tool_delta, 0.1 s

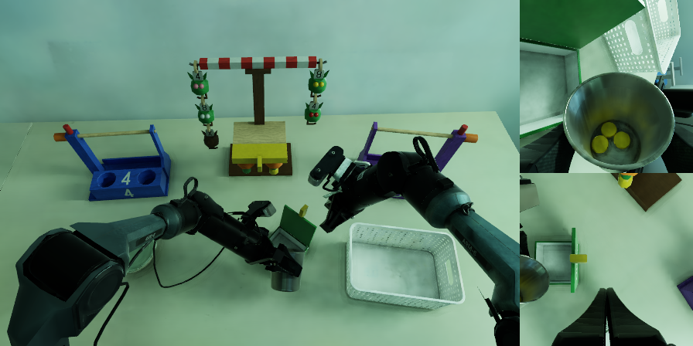R 136 614 338, -31 92 26, 63 0 77, 0. L 39 686 236, 77 59 -26, 45 -78 -44, 71. Camera 766, -1 83 56, 100 2 0

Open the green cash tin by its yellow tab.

R500500500500500500500 L506499503501501476481
